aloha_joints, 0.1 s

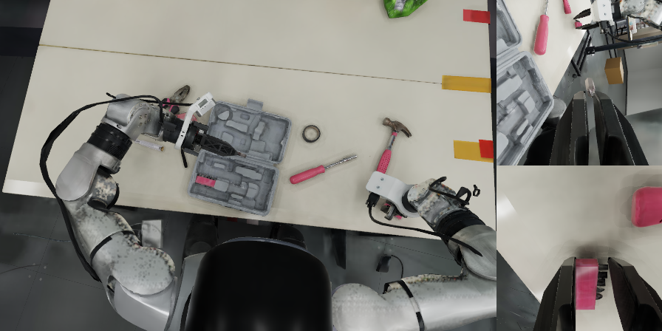R joints -84 -85 122 4 44 17 36, 207 -300 17, 0 7 -100, 92 -39 -2, 23. L joints -58 56 -47 21 -85 70 -57, 249 66 153, -13 -93 -35, -33 -29 90, 4. Camera 96 16 755, 21 2 -98, 14 -99 1
[-1.021, 0.983, -0.817, 0.373, -1.489, 1.225, -0.999, 0.05, -1.462, -1.476, 2.131, 0.065, 0.767, 0.288, 0.634, 0.29]

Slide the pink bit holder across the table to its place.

[-1.021, 0.983, -0.817, 0.373, -1.489, 1.225, -0.999, 0.00, -1.437, -1.460, 2.129, 0.085, 0.775, 0.274, 0.608, 0.00]
